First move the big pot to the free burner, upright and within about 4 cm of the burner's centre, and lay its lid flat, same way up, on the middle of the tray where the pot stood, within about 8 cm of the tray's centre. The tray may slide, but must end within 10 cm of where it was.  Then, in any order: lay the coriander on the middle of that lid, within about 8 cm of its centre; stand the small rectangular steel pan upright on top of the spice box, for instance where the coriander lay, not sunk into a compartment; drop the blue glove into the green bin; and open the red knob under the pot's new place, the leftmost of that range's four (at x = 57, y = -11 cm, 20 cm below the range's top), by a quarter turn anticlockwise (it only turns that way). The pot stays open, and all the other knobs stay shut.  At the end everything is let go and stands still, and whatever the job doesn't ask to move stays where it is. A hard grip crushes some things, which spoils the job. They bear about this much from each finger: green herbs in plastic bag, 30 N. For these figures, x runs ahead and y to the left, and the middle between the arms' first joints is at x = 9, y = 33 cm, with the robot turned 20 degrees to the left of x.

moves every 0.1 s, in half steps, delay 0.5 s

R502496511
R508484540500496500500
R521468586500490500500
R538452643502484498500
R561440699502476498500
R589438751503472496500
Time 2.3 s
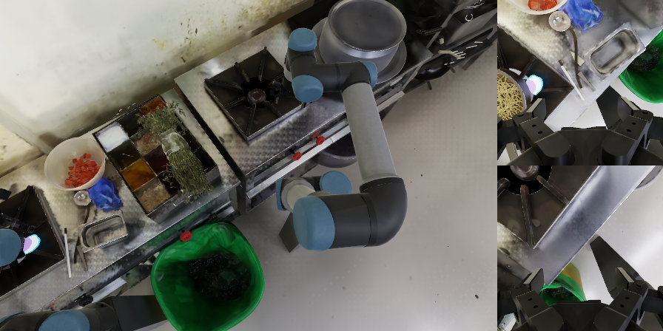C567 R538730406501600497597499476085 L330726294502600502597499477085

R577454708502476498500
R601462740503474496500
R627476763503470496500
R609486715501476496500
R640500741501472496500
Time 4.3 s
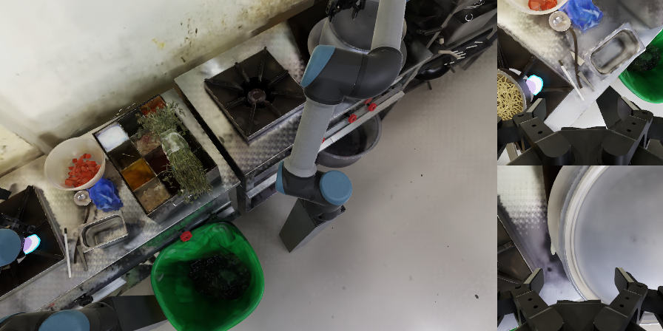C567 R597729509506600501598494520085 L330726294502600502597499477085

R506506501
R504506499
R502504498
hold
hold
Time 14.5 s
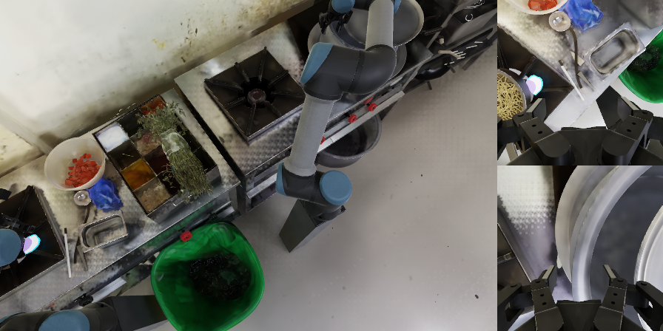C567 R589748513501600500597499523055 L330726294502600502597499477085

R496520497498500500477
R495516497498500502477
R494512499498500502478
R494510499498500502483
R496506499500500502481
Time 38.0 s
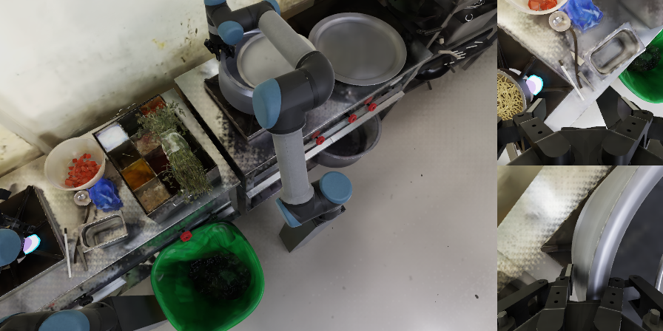C567 R471752478500600500598500479014 L330726294502600502597499477085

R491526496498500500538
R495522495498500500538
R495518495498500500538
R497518495498500500532
R497516493496500499517
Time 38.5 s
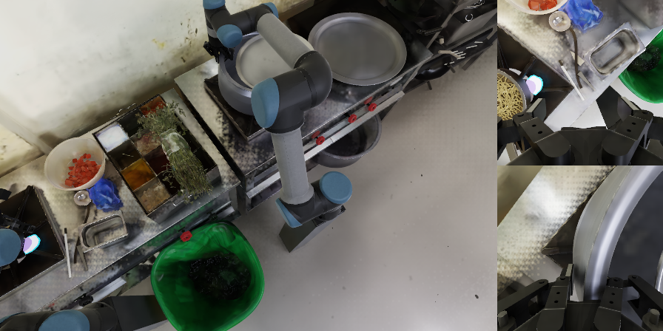C567 R470755479500600501598500479013 L330726294502600502597499477085

R500508492
R506496493
R508484493
R509472494
R509462498
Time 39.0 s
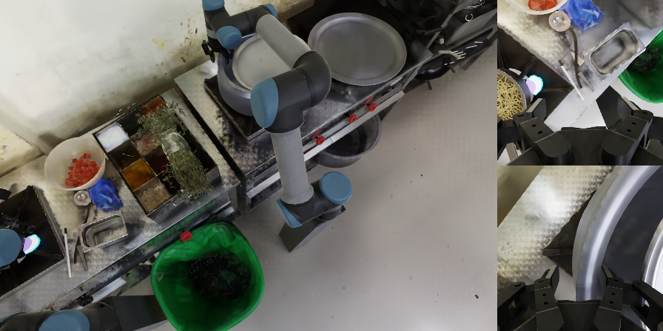C567 R470756479500600501598500479050 L330726294502600502597499477085

R508456500
R506452501
R506450501
R504448503
R504446503
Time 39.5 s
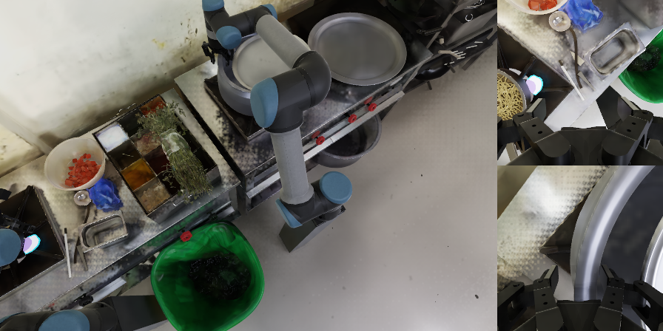C567 R470756478501600499598499479051 L330726294502600502597499477085

R504446503
R504446503
R504446503
R504446503
R504446503
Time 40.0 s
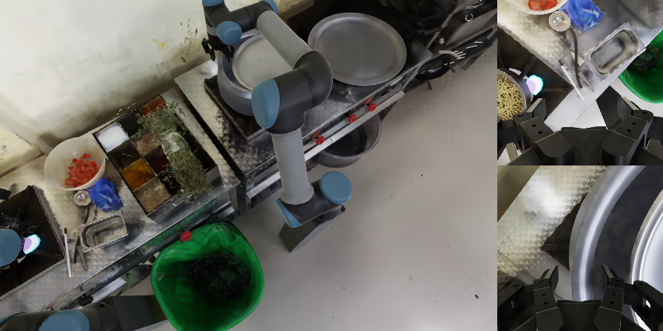C567 R471751478501600499598499480051 L330726294502600502597499477085

R505446503
R505446503
R505446503
R504446503
R504446503
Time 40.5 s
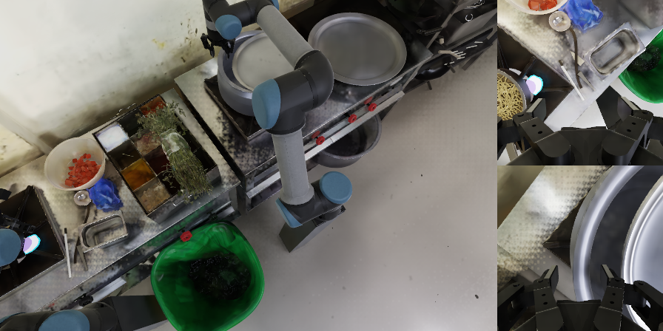C567 R471745477501600499598499480051 L330726294502600502597499477085

R504456503
R504466503
R504474503
R504480503
R504486501
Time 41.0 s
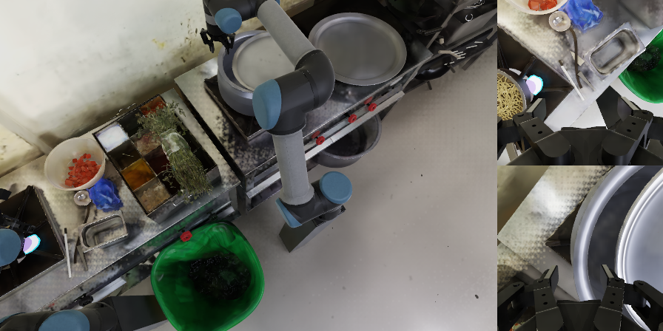C567 R471739478501600499598499480051 L330726294502600502597499477085

R502490500
R502496500
hold
hold
R500504500
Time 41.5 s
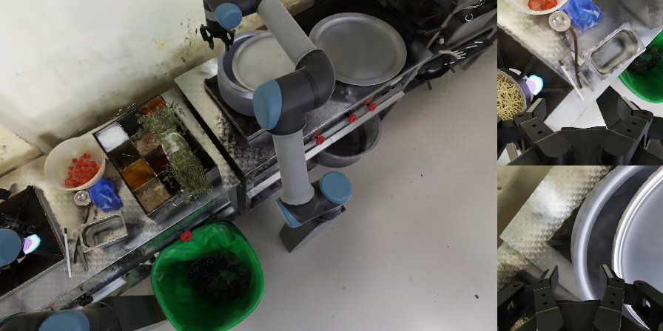C567 R471735478501600499598499479051 L330726294502600502597499477085

R498504500
R498504500
R498504500
R498504500
R500504500
R500504500
R508504500
R536502505495498503500
R576500510490496508500
R625494516485494515500
R672488515481492523500
R714482510479492530500
R745478500480492539500
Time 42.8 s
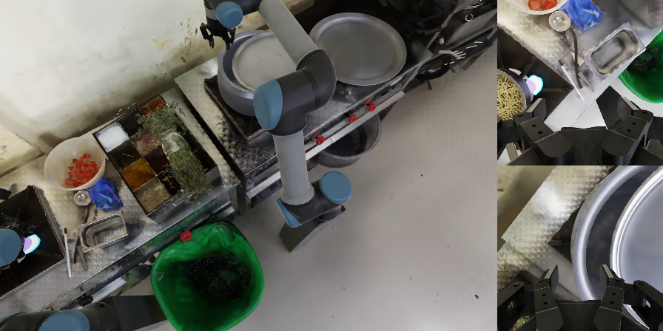C567 R472734478500600499598500479051 L330726294502600502597499477085

R697480496485494534500
R708476484488494540500
R714472471495496546500
R733468459499498553500
R742464446508500561500
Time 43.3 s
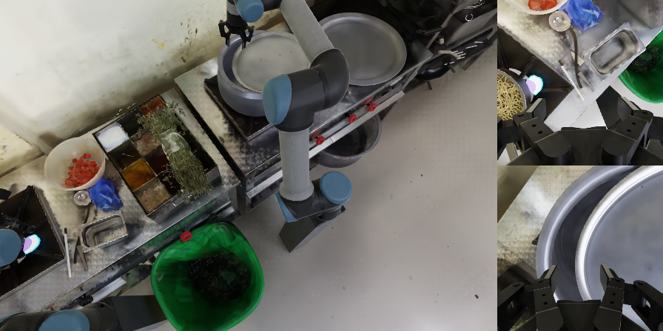C567 R494734480490599490598508483051 L330726294502600502597499477085

R736462437516502562500
R720462433524506560500
R696462432529508557500
R671464435533510550500
R643468442532512541500
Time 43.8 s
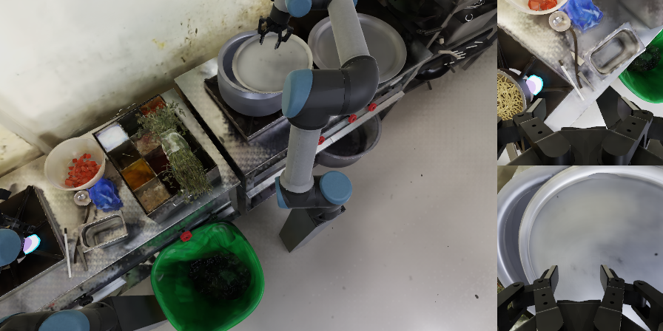C567 R524731478471594485595527484051 L330726294502600502597499477085

R612474452530512533500
R581480464524510523500
R550486476518506514500
R528490485511504508500
R514494491505502503500
